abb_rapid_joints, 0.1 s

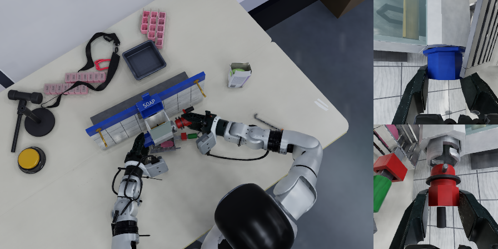R joints -28 -53 44 -7 -23 5 -2, 353 -84 82, 79 57 -25, 33 -4 94, 32. L joints -44 49 -48 11 20 -14 -8, 376 54 81, 64 -69 -33, -40 6 -91, 37. Camera 80 115 1139, 23 -17 -96, -59 -81 0
T_ROB_R: MoveAbsJ [-28.1,-52.8,43.9,-7.4,-22.8,4.9,-2.0], vmax, fine, tool0;
T_ROB_R: g_MoveTo 32.1;
T_ROB_L: MoveAbsJ [-43.6,49.2,-47.7,11.3,20.2,-14.2,-8.5], vmax, fine, tool0;
T_ROB_L: g_MoveTo 37.0;

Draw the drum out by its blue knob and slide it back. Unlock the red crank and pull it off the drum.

T_ROB_R: MoveAbsJ [-27.8,-53.3,43.5,-7.0,-22.1,4.1,-2.2], vmax, fine, tool0;
T_ROB_R: g_MoveTo 0.0;
T_ROB_L: g_MoveTo 0.0;
